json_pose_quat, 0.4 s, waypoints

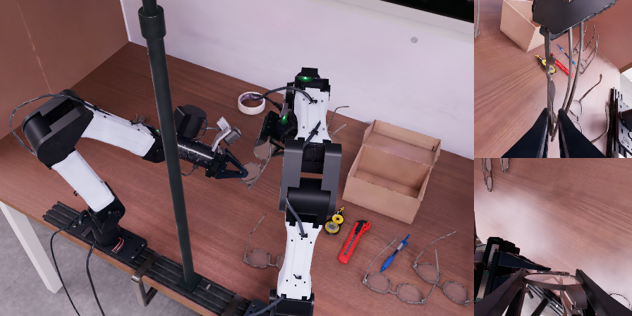R 314 -24 214, -1 53 -85, 30 -80 -51, 49. L 258 8 159, 32 -86 -39, -73 -48 48, 9. Camera -430 -374 1021, 60 35 -72, 50 -87 0
{"right": {"position": [0.314, -0.024, 0.214], "rotation": [0.275, -0.949, -0.150, -0.036], "gripper": 0.049}, "left": {"position": [0.258, 0.008, 0.159], "rotation": [0.427, 0.786, -0.276, 0.352], "gripper": 0.009}}

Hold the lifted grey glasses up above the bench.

{"right": {"position": [0.314, -0.024, 0.213], "rotation": [0.274, -0.949, -0.150, -0.038], "gripper": 0.038}, "left": {"position": [0.261, 0.009, 0.160], "rotation": [0.421, 0.791, -0.269, 0.352], "gripper": 0.000}}
